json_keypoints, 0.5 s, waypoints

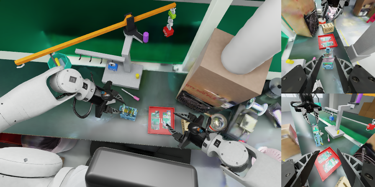R 237 -96 156, 40 75 -53, 88 -47 0, 57. L 251 112 148, -5 -70 -72, -100 6 1, 38. Camera 107 6 907, 27 5 -96, 20 -98 0
{"right": {"points": [189.2, -185.9, 220.3, 202.9, -78.0, 156.6, 270.8, -114.3, 156.3]}, "left": {"points": [256.1, 195.8, 233.8, 221.7, 113.8, 148.2, 279.5, 110.6, 147.6]}}

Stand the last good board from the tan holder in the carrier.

{"right": {"points": [189.1, -186.0, 219.9, 202.8, -78.0, 156.4, 270.7, -114.3, 156.0]}, "left": {"points": [256.0, 194.8, 196.3, 240.4, 111.8, 110.5, 260.4, 110.7, 110.2]}}
